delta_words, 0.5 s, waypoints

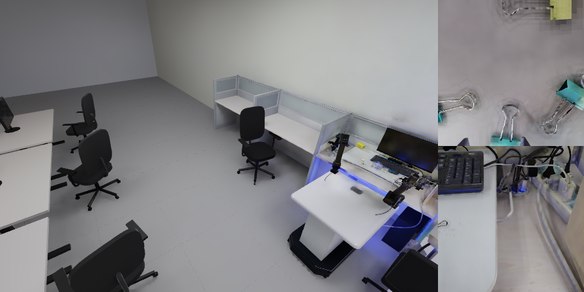R 1907 1382 1489, 81 34 49, 52 0 -86, 69. L 1515 1503 2248, -8 99 12, 77 -2 63, 29. Camera 1573, 0 54 84, 100 0 0

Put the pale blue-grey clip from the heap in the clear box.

R right 0 tipaway 0 open 1 L right 23 up 5 away 40 tipnear 1 cw 63 tipleft 15 close 1
